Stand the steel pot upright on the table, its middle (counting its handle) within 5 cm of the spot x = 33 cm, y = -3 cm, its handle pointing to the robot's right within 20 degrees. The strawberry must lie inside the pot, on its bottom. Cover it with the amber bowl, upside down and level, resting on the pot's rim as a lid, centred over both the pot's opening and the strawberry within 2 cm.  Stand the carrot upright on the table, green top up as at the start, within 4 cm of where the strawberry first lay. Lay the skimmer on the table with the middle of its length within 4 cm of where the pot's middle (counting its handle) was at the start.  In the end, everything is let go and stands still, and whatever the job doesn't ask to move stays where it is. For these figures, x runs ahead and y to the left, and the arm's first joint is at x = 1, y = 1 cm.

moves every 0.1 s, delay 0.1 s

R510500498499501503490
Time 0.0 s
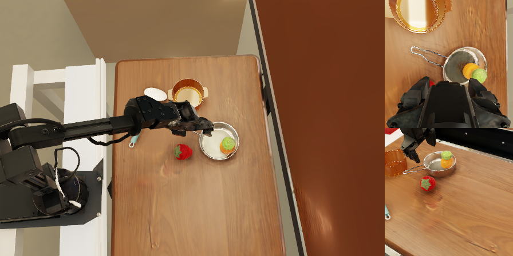C572 R506684308532594511405531509056

R522497499498502505490
R533499497497505510494
R539500492496508514500
R534506492496507513500
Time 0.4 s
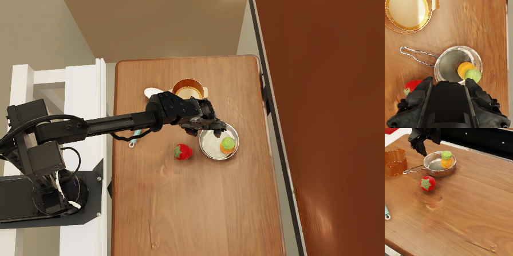C572 R513684307519598506402518512047

R526509495498506510500
R517510498499504507500
R513511499499503504500
R508511500499502503500
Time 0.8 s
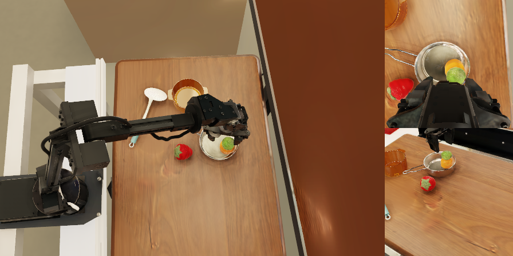C572 R523689305504600501402503518046

R506511501499502503500
R504505501
R503499502
R503495502
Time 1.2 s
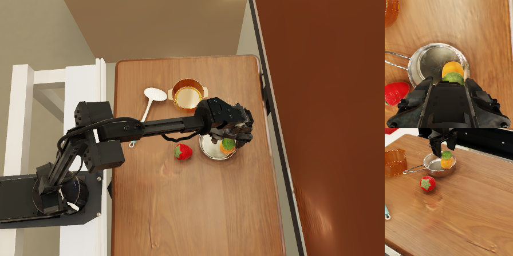C572 R523693304499600500402500519046

R503495502
R503496502
R503495502
R502497501
R501498501
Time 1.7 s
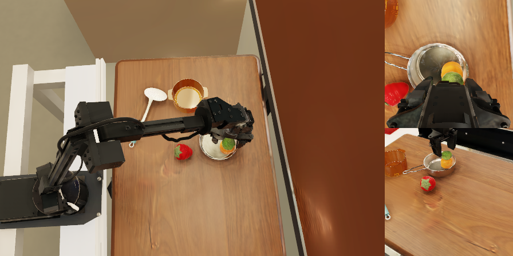C572 R524693304500600500402500520046

R501498500
hold
R501508500500499499500
R501517500
R501516500
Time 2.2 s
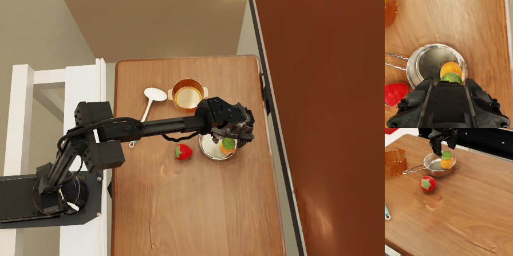C572 R525693305503600500402503520046

R499515500501499500500
R499510499
R499505499
R499503499
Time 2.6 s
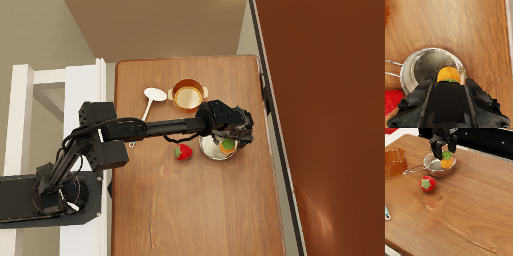C572 R525697305502600501402502520046

R499503500
R499503499
R499503499
R499503500
hold
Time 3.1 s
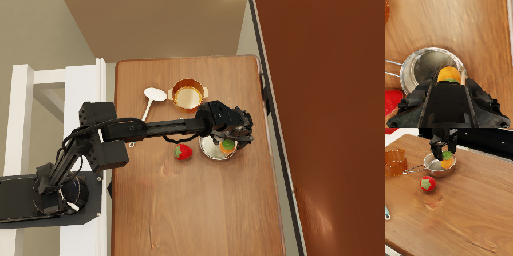C572 R525697305502600501402502520046

hold
hold
hold
R500500500500500500460
R500499500500500500460
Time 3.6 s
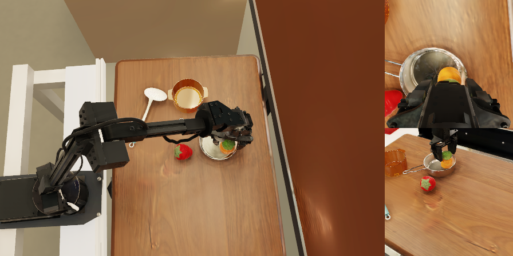C572 R525697305502600501402502520032

R500500500500500500468
R500501499499500500470
R501499500500500499469
R501500500500500500470
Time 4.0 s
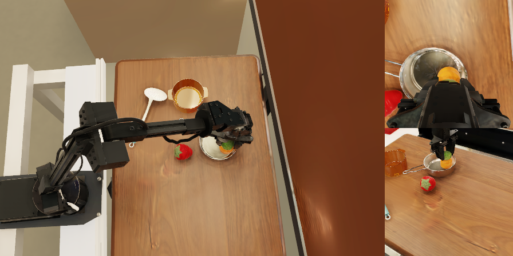C572 R525697305502600501402502520031

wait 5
R495488499
R491477497
R492481497
R498485497
R503490492
R507491487
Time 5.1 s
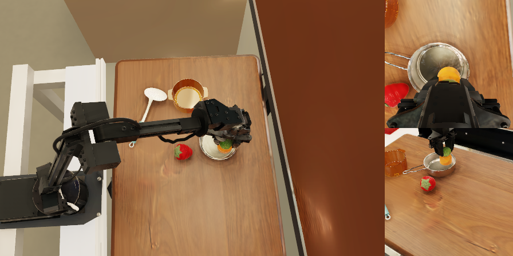C572 R523693303501600501402501520031

R522492474
R536495465
R532502467
R523508473
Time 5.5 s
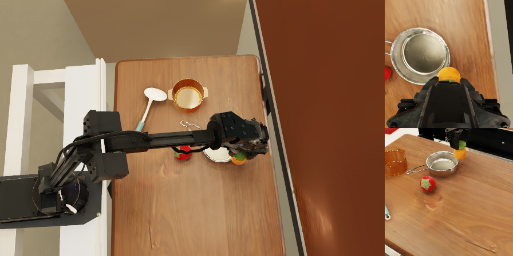C572 R534690292503600502402502520031

R511508487
R505506496
R501509500
R501513501
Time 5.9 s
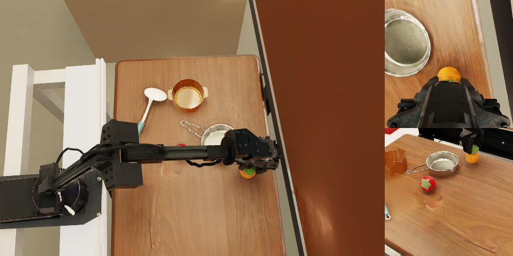C572 R536694289501600501402501521031

R501513500
R500510500
R499505501
hold
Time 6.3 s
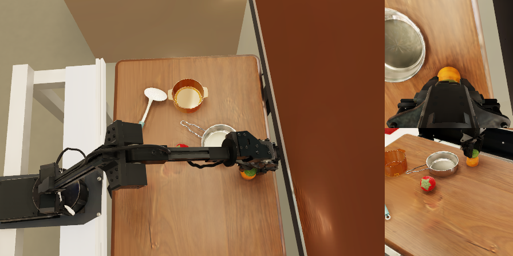C572 R537698289502600501402502520031

hold
hold
R500500500499499499526
R500500501499499499526
R499499501500500500521
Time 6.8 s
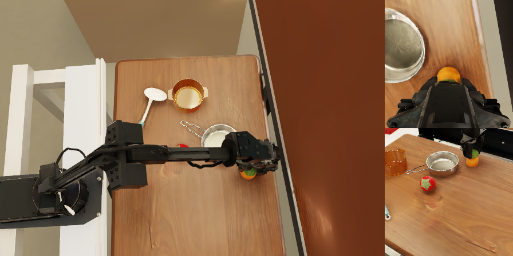C572 R537698289502600501402502520052

hold
hold
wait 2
R500489500
R500477500
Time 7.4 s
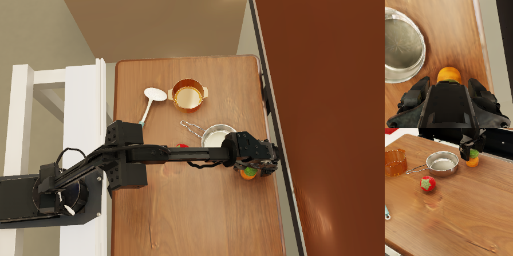C572 R537698289502600501402501520055

R499481501
R499486501
R485490504500488499500
R471490506499476500500
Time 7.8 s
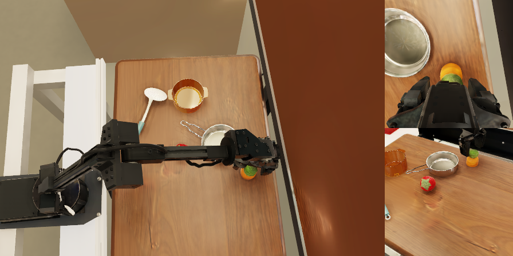C572 R534693289500600502401500514055

R463491509499464499500
R461492512500455498500
R462494514500454499500
R464495513499454499500
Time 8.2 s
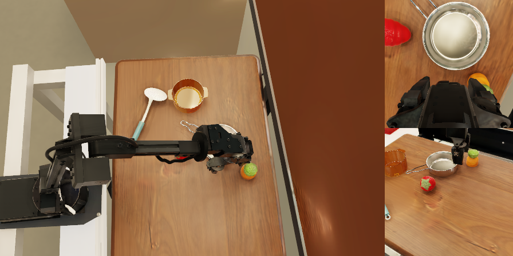C572 R521692292500600502407501463055

R465496513499453498500
R465497512500453498500
R464497512500456499500
R463498512499458499500
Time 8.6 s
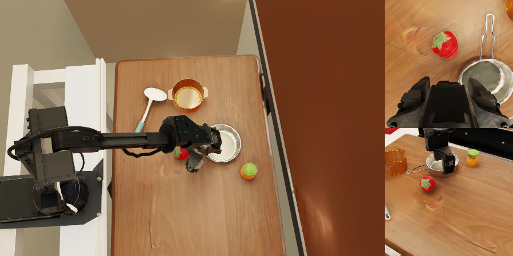C572 R503691297498600503460502408055

R468501511499466498500
R472504510500474498500
R483504507500485499500
R493504504500493499500
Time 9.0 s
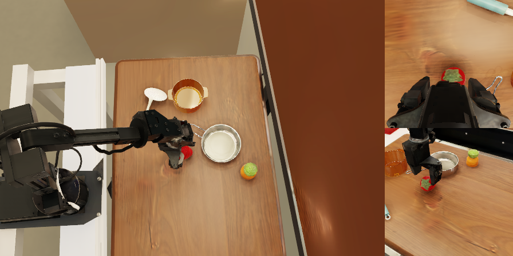C572 R491693301498600502497502400055

R499502502500497499500
hold
R500499502
hold
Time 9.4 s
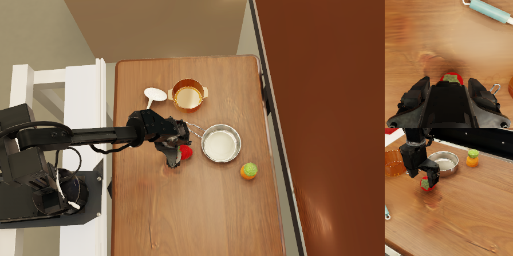C572 R490694301499600502499502400055

hold
hold
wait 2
R507505500
R512511500
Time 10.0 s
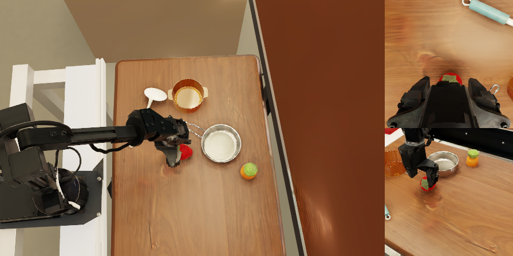C572 R490694301499600502500502400055

R513515499501501500500
R512517497
R509515498
R507513498
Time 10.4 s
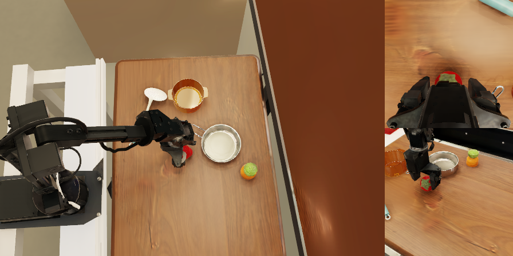C572 R493700302499600502502502400055

R505510498
R504509498
R503504499
R502502498
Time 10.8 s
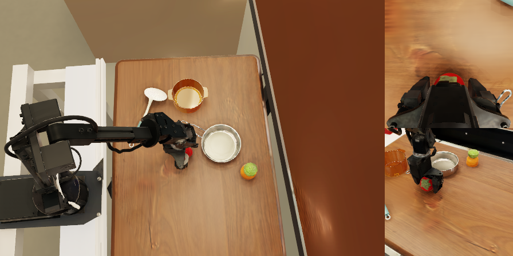C572 R494703302499600502503502400055

R503501499
R503500499
R502501498
R503501498
R502500499
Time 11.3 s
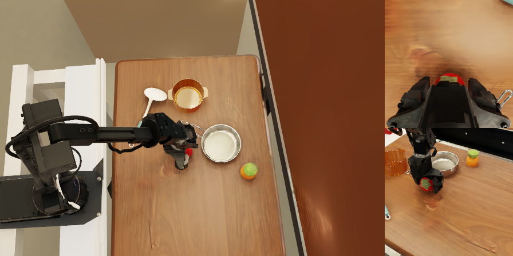C572 R494703302499600502502502400055

hold
hold
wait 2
R500500500500501500460
R500500500500501500460
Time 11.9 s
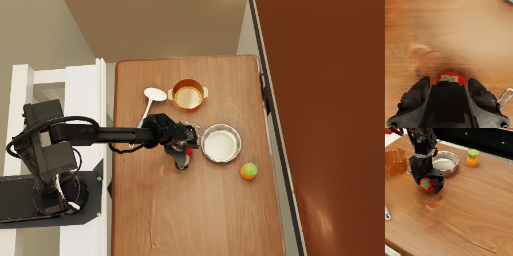C572 R495703302499600502501502400049

R500500500500500500460
R500500500500500500464
R500500500500501500464
R500500500500501500464
